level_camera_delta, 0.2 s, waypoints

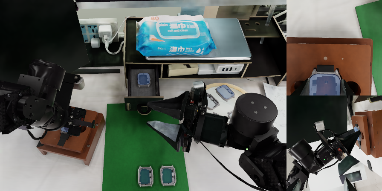R 19 426 265, -94 10 33, 2 97 -24, 48. L -183 529 309, 8 91 40, 97 2 -24, 37. Camera 604, 0 80 60, 100 0 0

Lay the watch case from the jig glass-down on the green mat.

R500500500500500500501 L502491499499499497489
